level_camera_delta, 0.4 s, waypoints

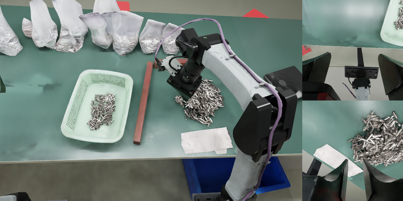R 187 611 373, -11 99 5, 54 1 84, 27. L -365 419 252, -4 89 46, 100 1 6, 87. Camera 736, 8 87 49, 100 -9 0

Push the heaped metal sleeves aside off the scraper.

R470540520496471490499
